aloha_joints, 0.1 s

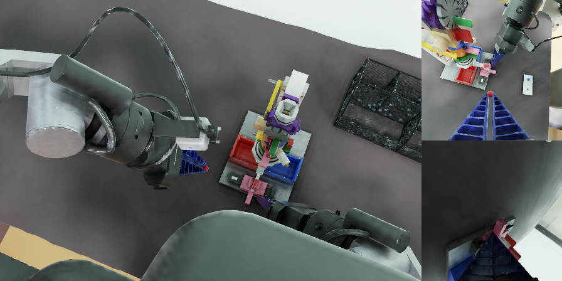R joints -13 -36 38 -101 -61 41 101, 308 -15 26, 20 68 -71, -31 73 61, 0. L joints -51 88 -64 -133 88 31 112, 285 104 205, 16 -65 -74, -97 -25 2, 9. Camera 114 21 892, 30 12 -95, 36 -93 0
[-0.886, 1.539, -1.116, -2.325, 1.543, 0.539, 1.949, 0.08, -0.222, -0.620, 0.661, -1.757, -1.061, 0.719, 1.766, 0.00]

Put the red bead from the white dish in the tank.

[-0.923, 1.550, -1.008, -2.193, 1.925, 0.562, 2.256, 0.03, -0.222, -0.620, 0.661, -1.757, -1.061, 0.719, 1.766, 0.00]
